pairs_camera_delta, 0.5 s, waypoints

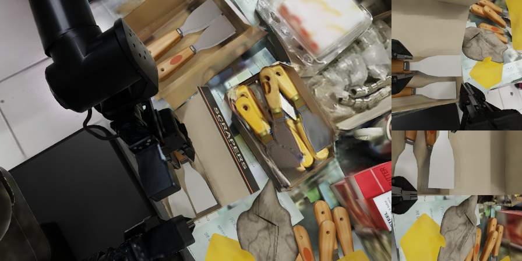R -21 178 880, 57 -15 80, 44 89 -14, 2. L -27 47 864, 37 40 84, -88 43 19, 21. Camera 951, 0 -17 -99

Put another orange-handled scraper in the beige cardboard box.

R: position x=+0 y=+0 z=+0 rotation rx=+0.0 ry=-0.1 rz=+0.0 grip=-2 | L: position x=+2 y=+9 z=+32 rotation rx=-0.7 ry=+0.1 rz=-0.1 grip=-21
